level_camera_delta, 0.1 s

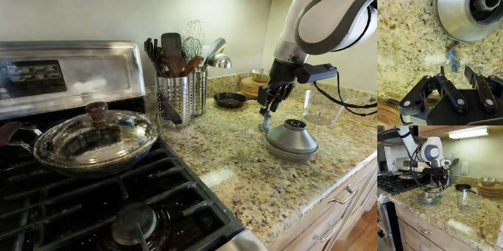R 263 240 569, -9 98 16, -87 0 -49, 46. Camera 317, 0 46 89, 100 1 0

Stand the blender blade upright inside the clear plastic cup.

R501500497500501500500
